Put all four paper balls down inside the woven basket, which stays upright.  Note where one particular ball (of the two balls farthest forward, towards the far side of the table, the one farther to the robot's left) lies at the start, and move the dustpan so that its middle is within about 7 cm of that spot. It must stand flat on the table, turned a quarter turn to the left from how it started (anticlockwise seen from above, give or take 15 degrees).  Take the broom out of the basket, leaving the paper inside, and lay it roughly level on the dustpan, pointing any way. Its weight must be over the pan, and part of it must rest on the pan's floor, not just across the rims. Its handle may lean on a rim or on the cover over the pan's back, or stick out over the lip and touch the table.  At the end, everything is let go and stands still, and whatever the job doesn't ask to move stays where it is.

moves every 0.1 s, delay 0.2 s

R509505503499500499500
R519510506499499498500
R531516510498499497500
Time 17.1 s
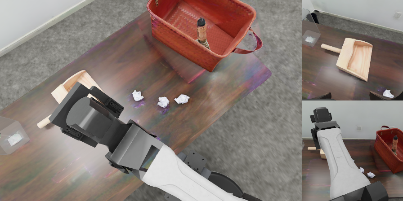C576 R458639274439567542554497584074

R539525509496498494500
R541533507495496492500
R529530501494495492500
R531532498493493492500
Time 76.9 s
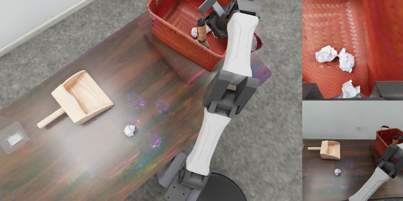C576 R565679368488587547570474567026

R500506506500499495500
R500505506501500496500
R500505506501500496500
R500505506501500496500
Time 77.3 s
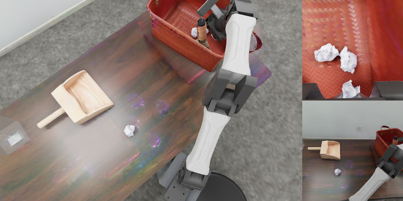C576 R565681368488588546569474568026

R499505504500500497500
R499506502
R500507500
R502504499
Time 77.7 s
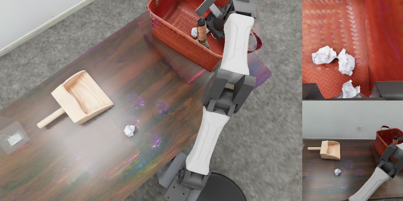C576 R565681369490588547568471567026

R502501499
R501498500
R501498500
R501498500
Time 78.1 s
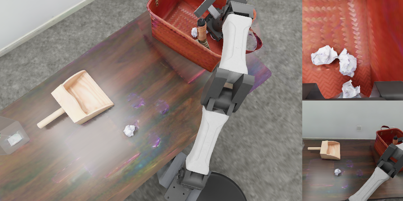C576 R565683369491588546568472568026

R501498500
R501498500
R500498500
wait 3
R500498500500500500526
R500498500500500500526
R500498500500500500517
hold
hold
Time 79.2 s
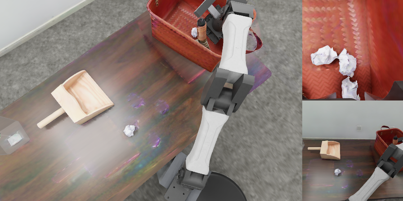C576 R565683369491588546568472568054

hold
R499502498
R499492498500500501500
R500481497502500501500
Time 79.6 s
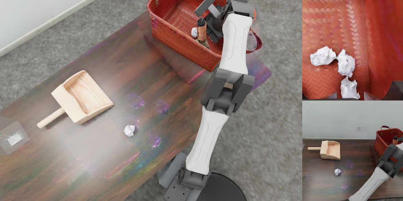C576 R565682370491588547568471567052

R500459500508502504500
R499441502513503507500
R501421492515504512500
R501424492515504511500
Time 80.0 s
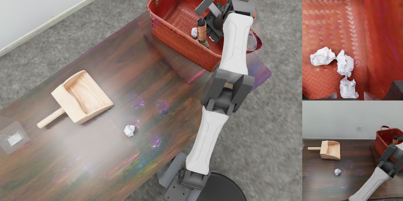C576 R565681370491587548568470567052

R503415483514505513500
R498423466509505515500
R491432451503504518500
R484446443499503518500
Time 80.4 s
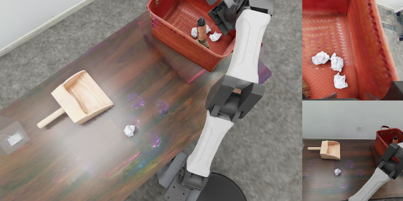C576 R568662369487580559573467560052

R478457444497503516500
R473469446496502515500
R476479460497502512500
R474484461497502510500
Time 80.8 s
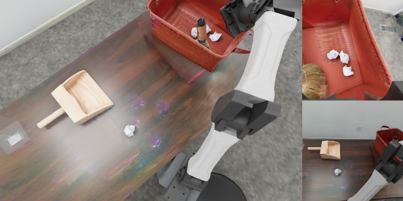C576 R567648356480577560578476557052

R473486459498503509500
R469485455498503508500
R474480468502502506500
R474480473504502504500
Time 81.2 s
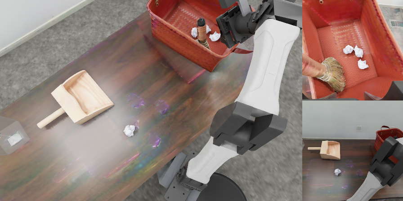C576 R560648343474580554581487557052

R468486473504502504500
R462492467502502504500
R470490477503502503500
R474489479505503502500
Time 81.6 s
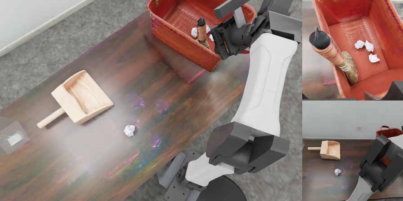C576 R553647332473581552582492556052

R475493478505504501500
R469499471503504501500
R475496479503503500500
R476496481504504500500
